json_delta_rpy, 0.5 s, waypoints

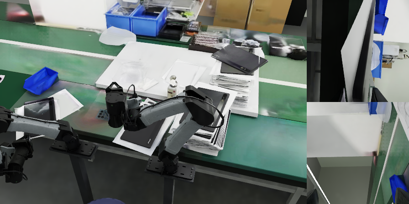R 118 45 280, 92 39 0, 0 0 -100, 67. L 0 478 -13, 93 34 -11, 9 8 99, 24. Camera -739 -362 1007, 74 21 -64, 27 -96 0

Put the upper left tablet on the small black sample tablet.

{"right": {"position": {"x": -0.4, "y": -0.1, "z": -5.6}, "rotation": {"roll": -0.5, "pitch": 0.1, "yaw": -0.8}, "grip": 0.69}, "left": {"position": {"x": 16.2, "y": 1.3, "z": 9.3}, "rotation": {"roll": -0.1, "pitch": 0.5, "yaw": -1.4}, "grip": 0.15}}
